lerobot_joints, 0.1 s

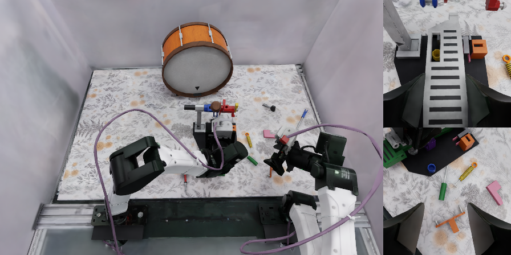R joints -15 32 34 -53 -49 -51, 176 -240 159, 60 61 -52, 76 -63 13, 60. L joints -70 113 66 5 -59 -40, 281 -70 84, 94 -6 -35, -5 -100 2, 54. Camera -126 23 853, 51 2 -86, 0 -100 -2
{"right_j1.pos": -14.9, "right_j2.pos": 32.2, "right_j3.pos": 34.2, "right_j4.pos": -52.7, "right_j5.pos": -48.6, "right_j6.pos": -50.7, "right_grip.pos": 68, "left_j1.pos": -70.2, "left_j2.pos": 113.5, "left_j3.pos": 65.7, "left_j4.pos": 5.4, "left_j5.pos": -59.3, "left_j6.pos": -39.7, "left_grip.pos": 61}

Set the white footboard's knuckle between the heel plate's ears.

{"right_j1.pos": -14.9, "right_j2.pos": 32.2, "right_j3.pos": 34.2, "right_j4.pos": -52.7, "right_j5.pos": -48.6, "right_j6.pos": -50.7, "right_grip.pos": 68, "left_j1.pos": -70.2, "left_j2.pos": 113.4, "left_j3.pos": 65.6, "left_j4.pos": 4.9, "left_j5.pos": -59.4, "left_j6.pos": -39.9, "left_grip.pos": 15}
